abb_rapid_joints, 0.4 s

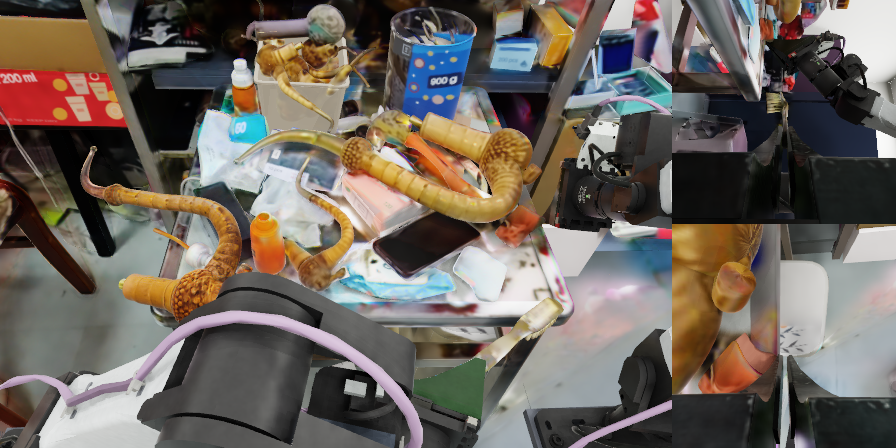R joints -11 89 27 19 -12 0, 340 -320 13, 75 6 -65, -3 -99 -13, 4. L joints -103 135 40 89 -80 -96, 72 -120 50, 92 -39 -1, 1 0 100, 4. Camera -159 51 550, 67 -4 -74, -4 -100 2
T_ROB_R: MoveAbsJ [-10.7,88.6,27.4,19.3,-11.9,-0.5], vmax, fine, tool0;
T_ROB_R: g_MoveTo 3.8;
T_ROB_L: MoveAbsJ [-102.6,135.1,40.2,89.3,-80.0,-95.6], vmax, fine, tool0;
T_ROB_L: g_MoveTo 4.2;

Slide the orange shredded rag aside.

T_ROB_R: MoveAbsJ [-10.5,87.8,29.0,17.0,-11.8,-0.4], vmax, fine, tool0;
T_ROB_R: g_MoveTo 4.9;
T_ROB_L: g_MoveTo 0.0;
